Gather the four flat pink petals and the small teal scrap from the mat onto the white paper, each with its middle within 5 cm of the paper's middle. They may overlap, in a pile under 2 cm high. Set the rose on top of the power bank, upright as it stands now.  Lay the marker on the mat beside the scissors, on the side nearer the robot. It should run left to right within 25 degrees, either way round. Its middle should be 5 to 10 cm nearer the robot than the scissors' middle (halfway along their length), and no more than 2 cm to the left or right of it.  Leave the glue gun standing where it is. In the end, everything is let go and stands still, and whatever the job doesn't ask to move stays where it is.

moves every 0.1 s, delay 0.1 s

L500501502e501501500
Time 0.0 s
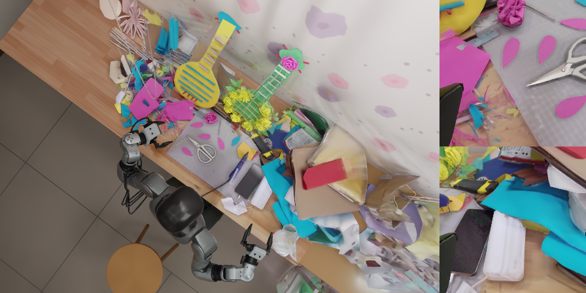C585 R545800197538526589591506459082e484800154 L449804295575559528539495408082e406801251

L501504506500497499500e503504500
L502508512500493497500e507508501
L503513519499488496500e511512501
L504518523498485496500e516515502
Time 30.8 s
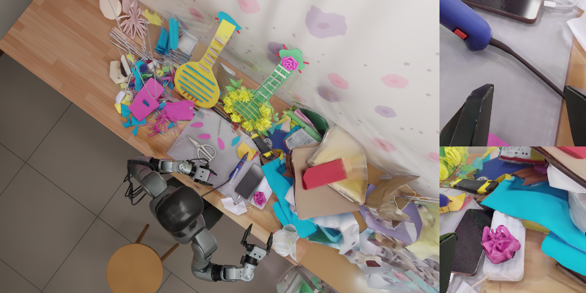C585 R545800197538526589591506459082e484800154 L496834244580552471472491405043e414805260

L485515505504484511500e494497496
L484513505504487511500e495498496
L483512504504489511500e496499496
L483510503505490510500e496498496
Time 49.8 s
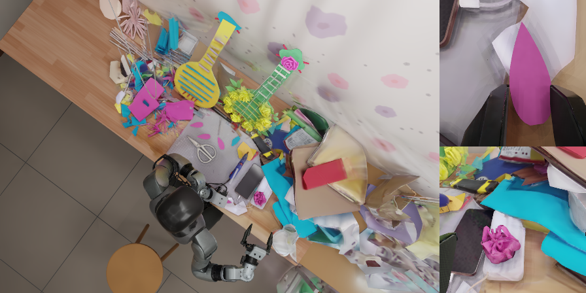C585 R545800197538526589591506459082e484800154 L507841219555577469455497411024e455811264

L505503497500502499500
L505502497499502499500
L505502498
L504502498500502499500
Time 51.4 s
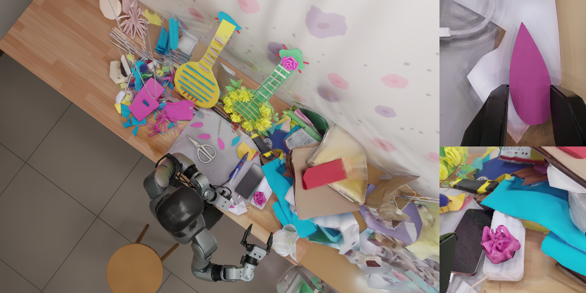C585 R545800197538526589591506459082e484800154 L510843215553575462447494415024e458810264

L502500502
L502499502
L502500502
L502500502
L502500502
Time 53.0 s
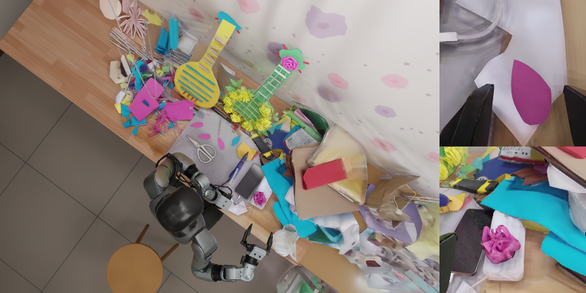C585 R545800197538526589591506459082e484800154 L511842215554575462447495415043e458810264

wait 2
L499498502500501500500e499499502
L497492508501505498500e498496509
L495483516502510496500e496490517
L491475524505515494500e494485525
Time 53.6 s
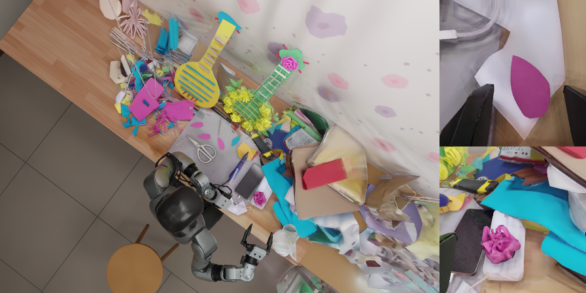C585 R545800197538526589591506459082e484800154 L509841218552575460442496419043e458808268

L486470530508517494500e493480528
L481470533511518495500e491477528
L477472534513517497500e490476526
L477477533514515498500e489476522
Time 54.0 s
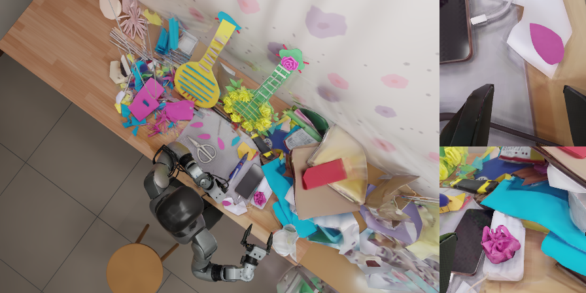C585 R545800197538526589591506459082e484800154 L503831229547577458426509433043e455801277

L480482528513511499500e491480517
L487489520510506499500e494487510
L494494510505502499500e497494504
L500498505
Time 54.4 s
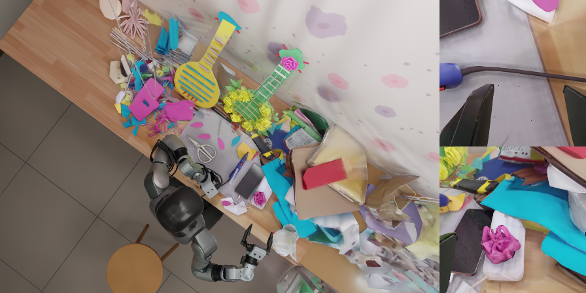C585 R545800197538526589591506459082e484800154 L497826236543582463419517443043e452795282

L502499503
L502500503
L501500503
L502500502
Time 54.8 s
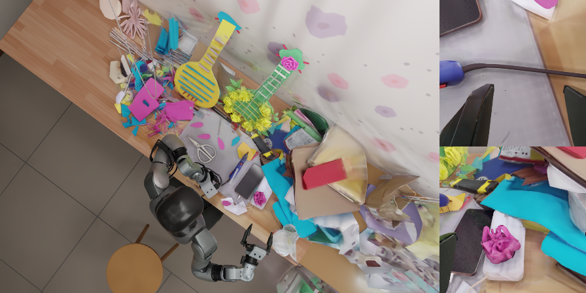C585 R545800197538526589591506459082e484800154 L497826237543582463419517443043e452795282

L502499501
hold
hold
hold
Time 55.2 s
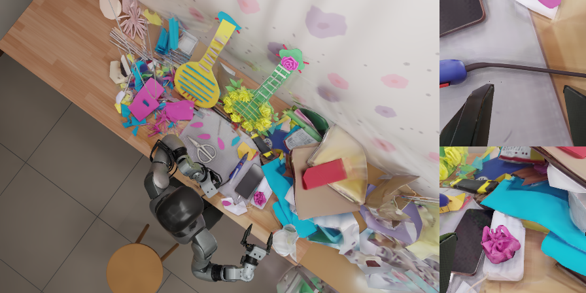C585 R545800197538526589591506459082e484800154 L497826237544582463420517443043e452795282

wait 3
L502501503499498501500e497499501
L506503513496491503500e491500502
L512507528493482505500e483502502
L515511546491472506500e475504501
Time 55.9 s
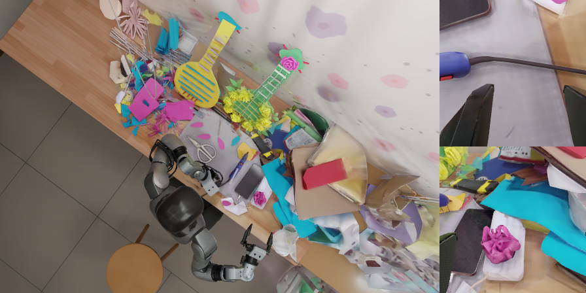C585 R545800197538526589591506459082e484800154 L498828241544583465425512435043e449795282

L514515565491465506500e469503501
L505518582492461507500e465500500
L493520594494460506500e464497499
L477520599497460506500e464494498
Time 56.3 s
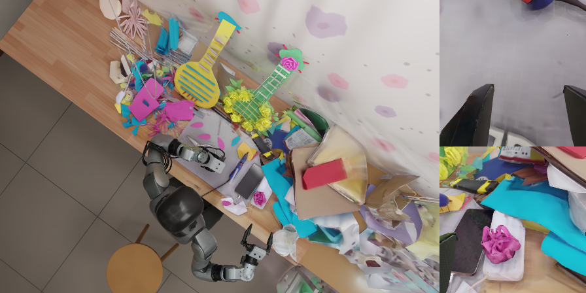C585 R545800197538526589591506459082e484800154 L499835267548585478462497408043e438795282

L463517599500463506500e466492497
L454511590502468506500e471490497
L451506577504474505500e476489497
L456502559504480504500e481490497
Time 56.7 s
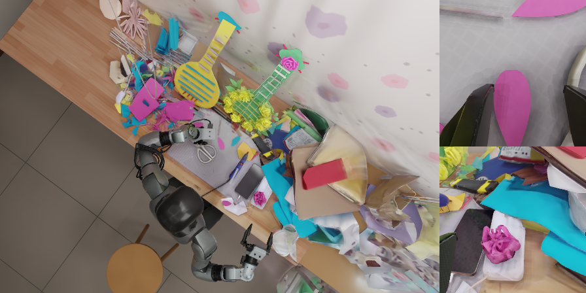C585 R545800197538526589591506459082e484800154 L484842298544590497503496400043e428793281

L470499538504488503500e489493498
L486497520503494501500e495497499
L494498508
L496499504
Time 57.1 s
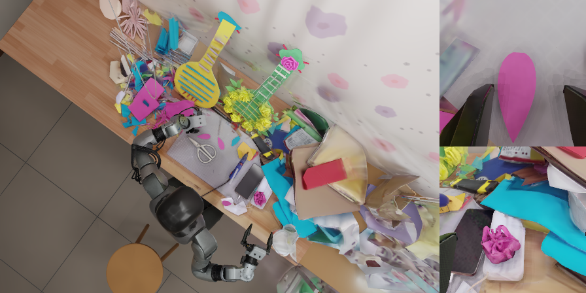C585 R545800197538526589591506459082e484800154 L477842307542590504514498401043e424791280

L497499502
L498499502
L497499502
L498499501
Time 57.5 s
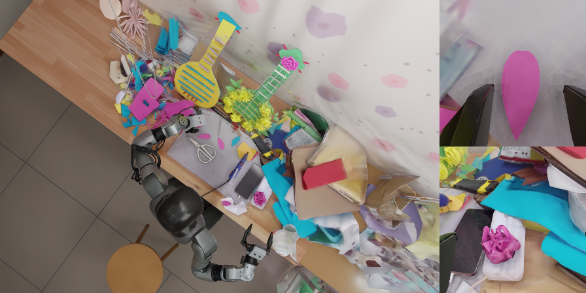C585 R545800197538526589591506459082e484800154 L476842307542591505514499401043e424791280

hold
hold
hold
hold
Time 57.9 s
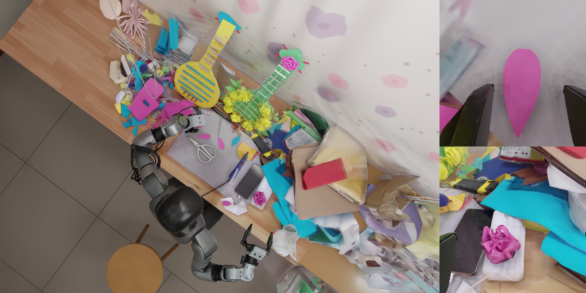C585 R545800197538526589591506459082e484800154 L476841307542590505514499401043e424791280

L500505501e502502500
L500515503499500500500e504506499
L500519503e505507499
L500514501e504505499
L500508499
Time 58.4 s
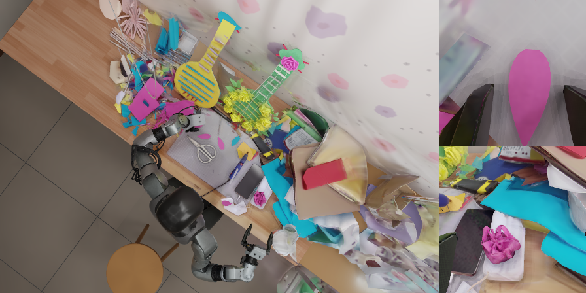C585 R545800197538526589591506459082e484800154 L477844309544590505513499401043e424792280

L498507496
L498507495
L498507495498500502500
L498507496498500502500
L498507496498500502500
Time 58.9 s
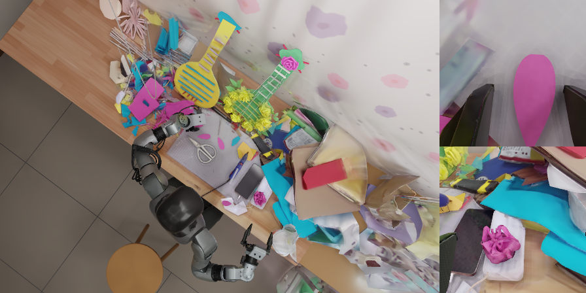C585 R545800197538526589591506459082e484800154 L477845309544590506513500401043e425792280

L498507495497500502500
L498507495497500501500
L497507495
L497507495
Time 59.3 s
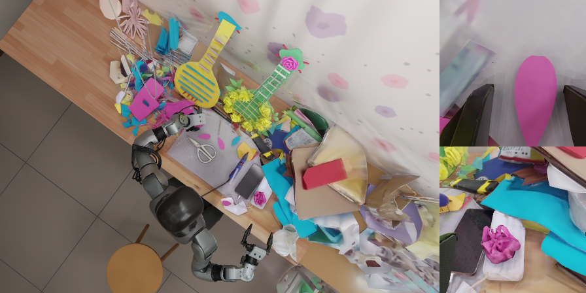C585 R545800197538526589591506459082e484800154 L477844310544590505513500401043e425792280

L497507495
L497507495498499502500
L497507495498499502500
L497505495498499502460
L497503495497499502460
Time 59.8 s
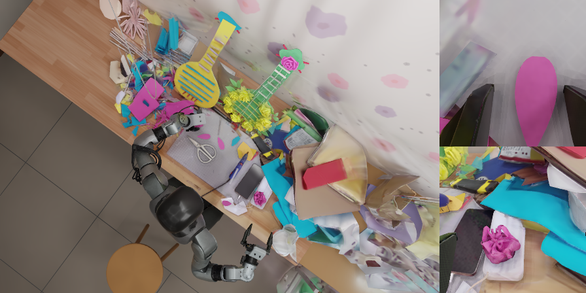C585 R545800197538526589591506459082e484800154 L477844310544590506513500401029e425792280

L497503494497500502472
L497503495498500501477
L498503496498500501477
L498503497498500501477
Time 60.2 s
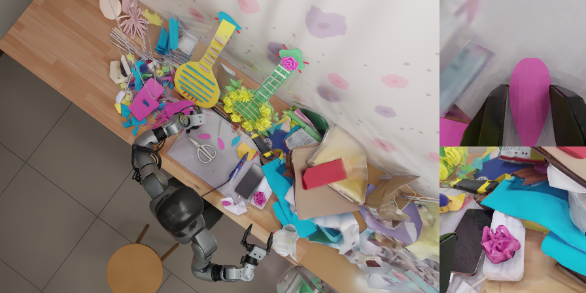C585 R545800197538526589591506459082e484800154 L477845309544590506513500401025e425792280

L498503497
L498503497
L498503497
L498502497
L498502497
L499502497
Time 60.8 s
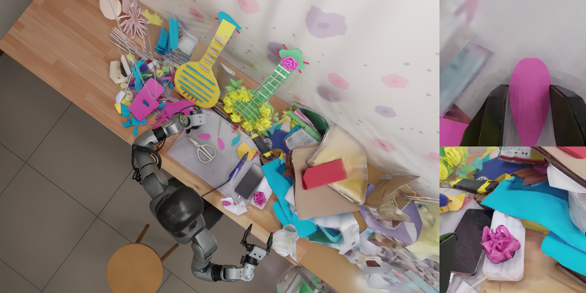C585 R545800197538526589591506459082e484800154 L477844309544590505513500401025e425792280

L499502498
L499502498
L499502498
L499501499
hold
L499501499
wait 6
L499495499500500500507
L499489499
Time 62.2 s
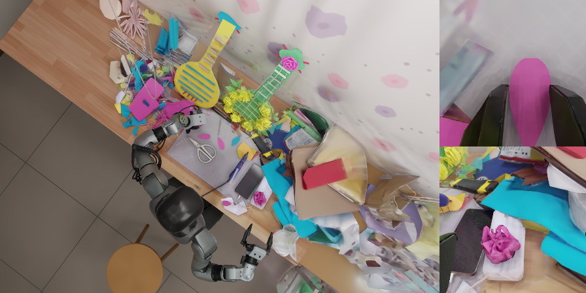C585 R545800197538526589591506459082e484800154 L477844309543590505513499401025e425792280

L500486499
L503487503
L505488507503500498500
L506489509504501497500
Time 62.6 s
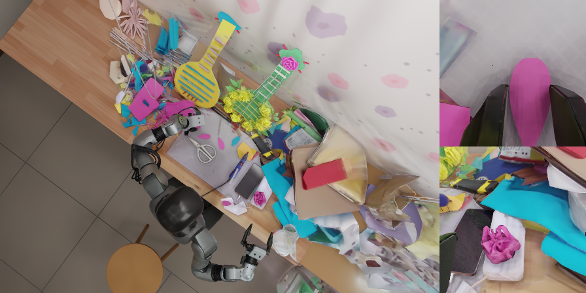C585 R545800197538526589591506459082e484800154 L474844306539592501514495401025e424791280

L507489509505501497500
L507490510505501496500
L508490510505501496500
L507491509504500497500
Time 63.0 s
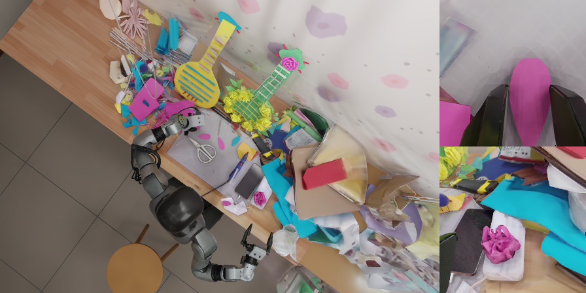C585 R545800197538526589591506459082e484800154 L475843307541591501513496401025e424790281

L503494506503500498500
L501497503
hold
hold
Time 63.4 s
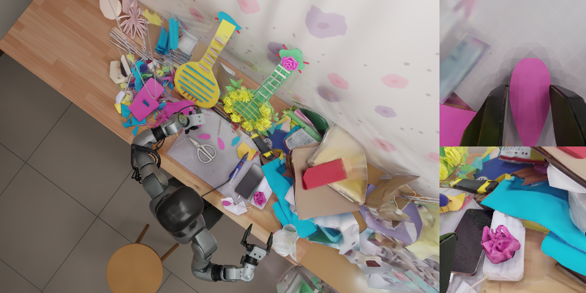C585 R545800197538526589591506459082e484800154 L476841308542591504513498401025e424790281

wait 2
L504500495499501500500e502501500
L517500481498506498500e506503501
L532498460495513496500e512505503
L545496436492521495500e518506504
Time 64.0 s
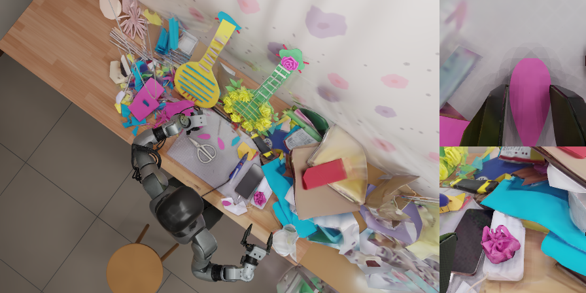C585 R545800197538526589591506459082e484800154 L482841303545589500507497400025e426791281

L546493417491527495500e524507505
L538490401491533496500e527506505
L523488392493538499500e530505504
L505486392496542500500e533502504
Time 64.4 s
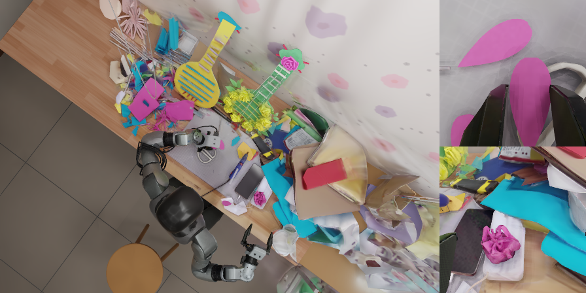C585 R545800197538526589591506459082e484800154 L498836273547585475470489405025e435793283

L484489400499543502500e532500503
L469493416502541504500e529498502
L462496434503537504500e527497501
L463499455504530504500e521496500
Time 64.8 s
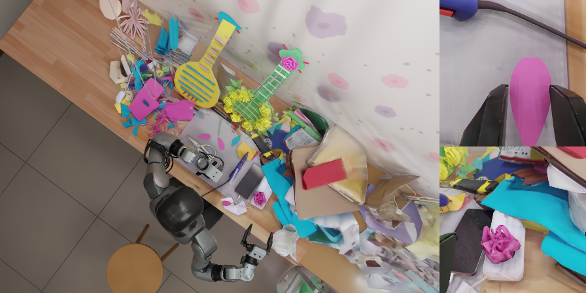C585 R545800197538526589591506459082e484800154 L492831242530585457428490431025e445793284

L472501473503520503500e513498500
L484502487502511502500e508499499
L492502494501505502500
L497501498
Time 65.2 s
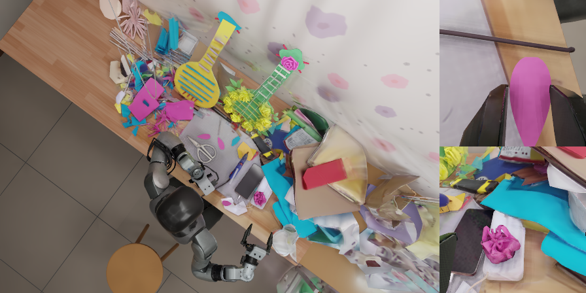C585 R545800197538526589591506459082e484800154 L486831236521587455418491444025e449792284

L498501499
L498501498
L499501499
hold
